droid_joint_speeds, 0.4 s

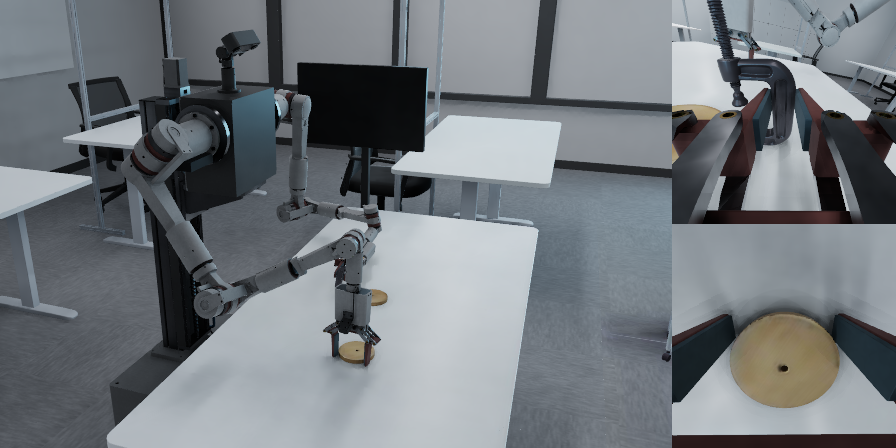R joints 132 -78 -98 -78 12 120 102, 506 -359 0, 0 -7 -100, -99 14 -1, 78. L joints -84 -85 116 -104 -82 66 69, 354 -9 61, -2 -99 -11, -98 0 19, 21. Camera 954 -1671 865, -33 88 -34, 94 35 0

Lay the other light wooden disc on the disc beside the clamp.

[0.02, -0.02, -0.01, 0.02, -0.01, 0.00, 0.01, 0.00, 0.00, 0.00, 0.00, 0.00, 0.00, 0.00, 0.00, 1.00]
